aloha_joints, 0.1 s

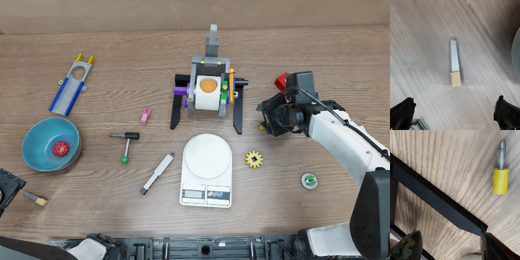R joints 6 96 57 -26 -15 77, 369 -174 87, 40 30 -87, -83 -29 -48, 42. L joints 60 82 59 -52 0 0, 146 505 133, 13 22 -97, 87 -50 0, 63. Camera 65 26 792, 35 0 -94, -3 -100 -1
[1.049, 1.439, 1.022, -0.903, -0.002, -0.002, 0.69, 0.113, 1.671, 0.987, -0.450, -0.265, 1.339, 0.46]

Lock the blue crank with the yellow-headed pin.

[1.049, 1.439, 1.022, -0.903, -0.002, -0.002, 0.70, 0.166, 1.799, 1.147, -0.646, -0.067, 1.303, 0.47]
